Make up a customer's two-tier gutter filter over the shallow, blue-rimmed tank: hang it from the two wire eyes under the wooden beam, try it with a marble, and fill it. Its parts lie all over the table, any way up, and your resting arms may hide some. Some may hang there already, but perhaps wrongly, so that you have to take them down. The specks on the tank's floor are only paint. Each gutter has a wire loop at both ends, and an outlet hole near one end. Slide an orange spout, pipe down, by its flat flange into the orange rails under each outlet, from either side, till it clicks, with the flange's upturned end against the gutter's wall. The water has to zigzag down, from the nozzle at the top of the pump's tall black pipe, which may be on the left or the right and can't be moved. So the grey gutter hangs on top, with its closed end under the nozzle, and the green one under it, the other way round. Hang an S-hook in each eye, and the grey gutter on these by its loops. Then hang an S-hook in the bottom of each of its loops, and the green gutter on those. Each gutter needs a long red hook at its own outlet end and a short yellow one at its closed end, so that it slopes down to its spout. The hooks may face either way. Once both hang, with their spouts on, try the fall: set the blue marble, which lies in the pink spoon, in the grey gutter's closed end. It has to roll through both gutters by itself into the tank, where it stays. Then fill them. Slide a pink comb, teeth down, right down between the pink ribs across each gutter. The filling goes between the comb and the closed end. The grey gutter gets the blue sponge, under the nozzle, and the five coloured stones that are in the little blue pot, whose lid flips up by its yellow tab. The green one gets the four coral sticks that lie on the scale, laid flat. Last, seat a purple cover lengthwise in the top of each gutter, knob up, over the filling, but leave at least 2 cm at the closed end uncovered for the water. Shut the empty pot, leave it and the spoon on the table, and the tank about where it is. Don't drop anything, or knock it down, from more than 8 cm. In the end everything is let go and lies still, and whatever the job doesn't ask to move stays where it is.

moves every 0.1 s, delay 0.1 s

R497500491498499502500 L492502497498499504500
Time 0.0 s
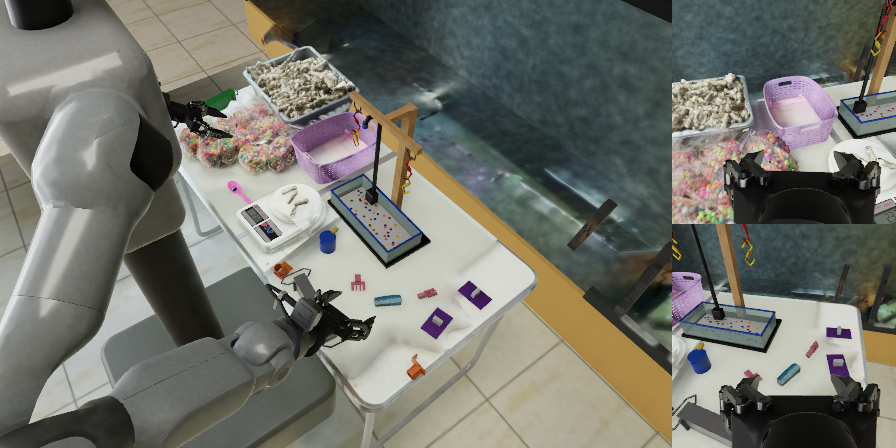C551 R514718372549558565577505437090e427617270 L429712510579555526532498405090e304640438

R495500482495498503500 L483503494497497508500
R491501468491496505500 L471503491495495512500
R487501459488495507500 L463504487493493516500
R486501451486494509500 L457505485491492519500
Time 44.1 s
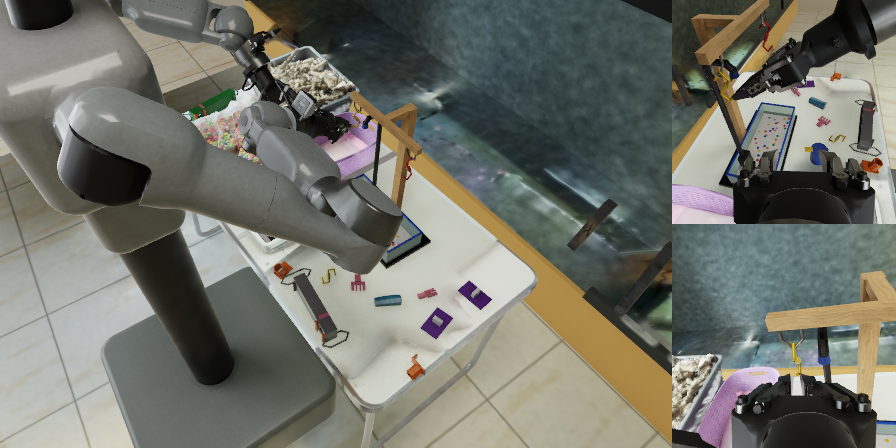C551 R510689483554549568567523430014e511638355 L479697479554567448431499427055e354622520

R519510453 L500533452500505501500
R530519445 L499533451500505502500
R532520444 L499532451500506502500
R532520446 L500532452500506501500e517530487
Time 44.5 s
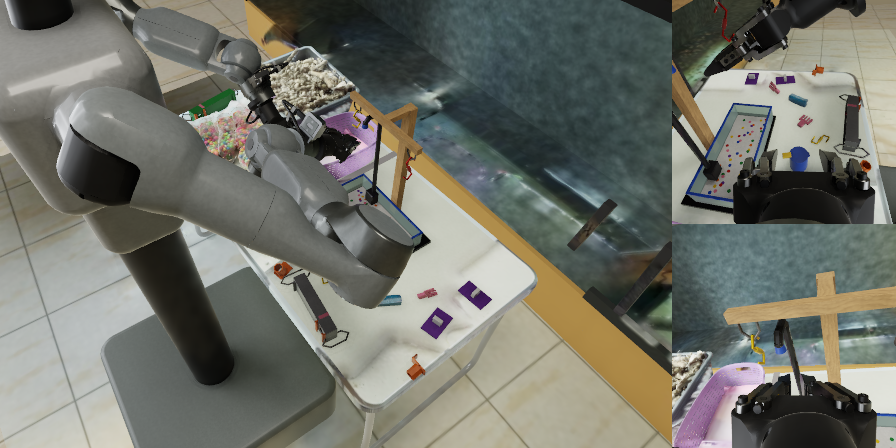C551 R516691467553548569568524431014e512633338 L480710460549568445426499433056e360631517

R531519447 L500534454501505501500e516531484
R525516455 L500534455501504502500
R521513461 L501532455500505502500
R515510472 L500534454500505502500
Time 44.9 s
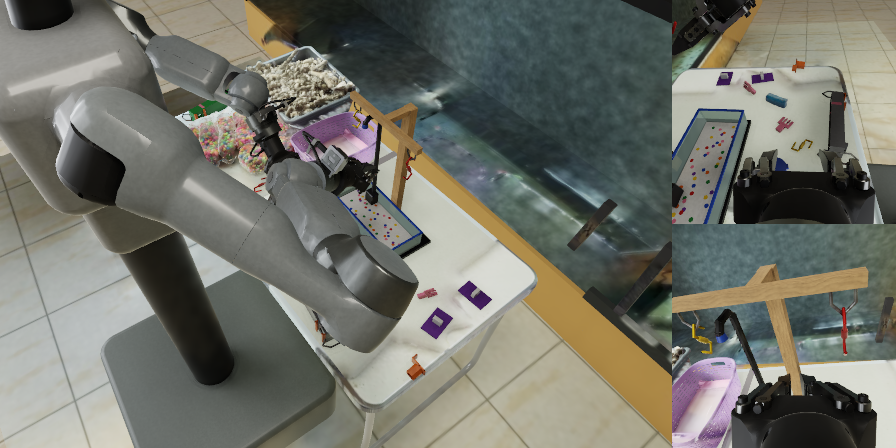C551 R527697450554549569568524430014e510626321 L481722442544570443421499439056e368642512

R512508478 L499535455501505502500
R506505488 L498534454501505502500
R502503494 L499534455501505501500e519526475
R500502498 L499533458500505502500e517525474
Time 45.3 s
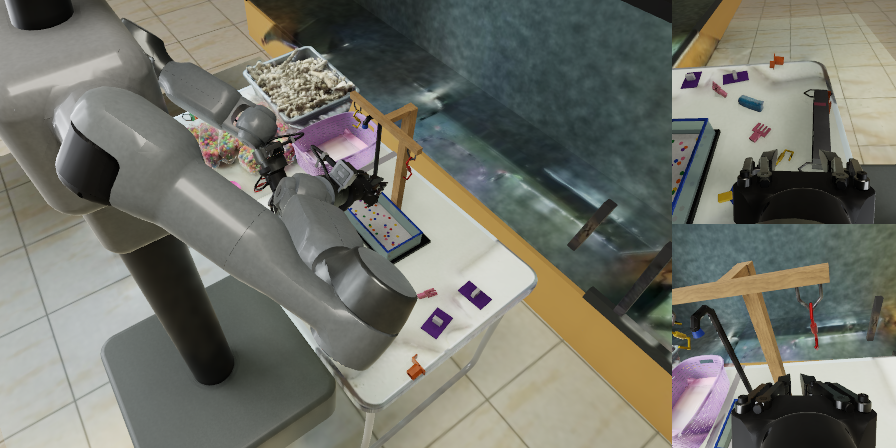C551 R531699444554549568567523430014e509623315 L482735424539571441417499445056e378652505

R499502499 L499531460500504502500
R499502499 L500526468501503501500
R499502499 L498522472501503501500
R499501499 L498517481
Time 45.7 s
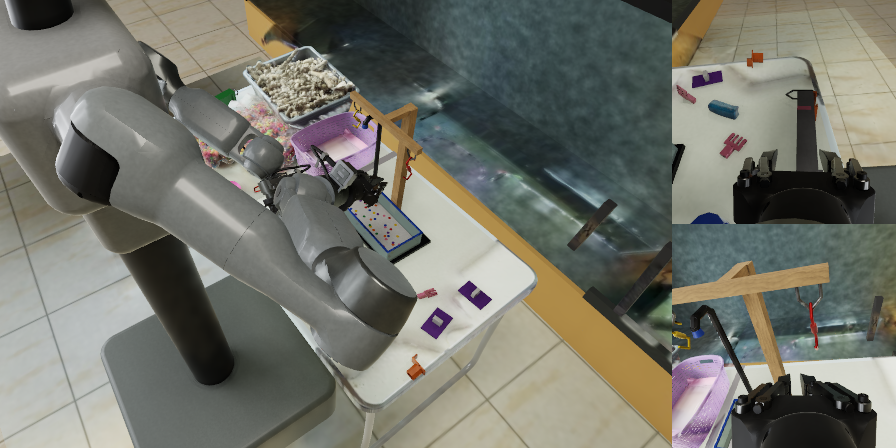C551 R531699444554549568567523430014e509623315 L483746409534572440414499449056e385660496

R499501499 L498513486500501501500
L498508493
L498503497
L498501499
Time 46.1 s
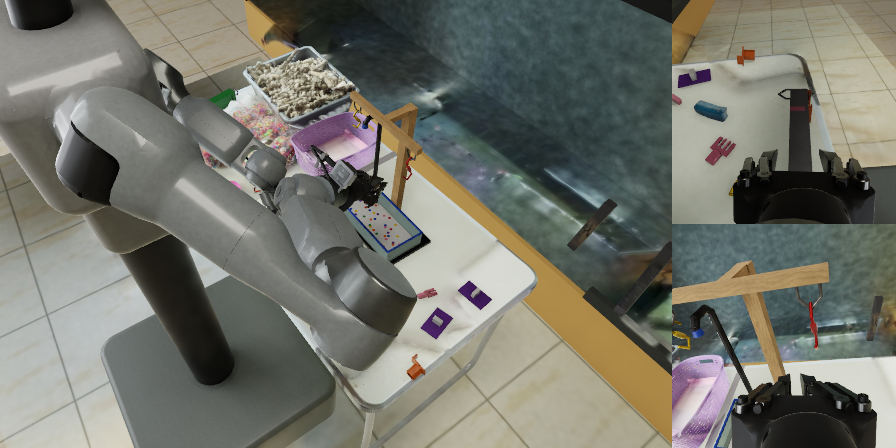C551 R530699443554549568567523430014e509623315 L483749405533573440413498450056e387662492

L498501499
L498501499
L498501499
L498501499
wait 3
